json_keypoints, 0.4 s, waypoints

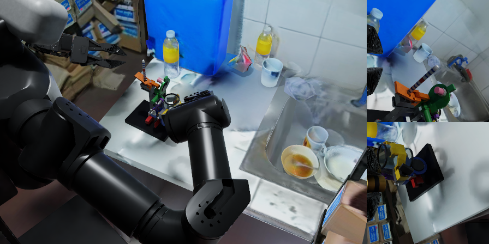R 376 -131 206, 13 69 -71, -98 22 3, 23. L 413 133 241, 77 -53 -35, -61 -45 -65, 17. Camera -143 -708 1068, 46 46 -76, 71 -70 0
{"right": {"points": [359.8, -214.1, 291.6, 397.0, -136.0, 205.6, 354.6, -126.5, 206.9]}, "left": {"points": [320.7, 197.4, 283.5, 401.4, 124.9, 228.9, 424.3, 141.6, 253.3]}}

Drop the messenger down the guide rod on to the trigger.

{"right": {"points": [415.4, -113.6, 394.9, 420.6, -27.2, 311.2, 400.6, -28.2, 311.4]}, "left": {"points": [320.9, 197.4, 283.9, 401.5, 124.9, 229.3, 424.4, 141.6, 253.7]}}
